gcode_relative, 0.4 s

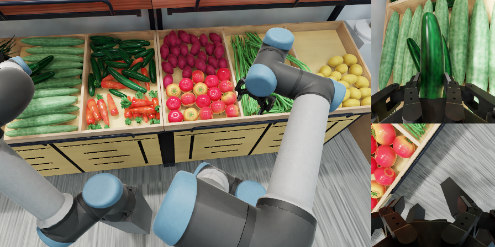R 323 -251 894, -4 0 -100, -66 -75 2, 85. L 513 767 817, 67 -13 -73, -74 -22 -64, 35. Camera -171 -18 1539, 53 1 -85, 5 -100 2

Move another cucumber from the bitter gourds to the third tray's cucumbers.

T2 G91 G1 X-0.2 Y0.0 Z0.2 A0.0 B0.0 C0.0 S17.4
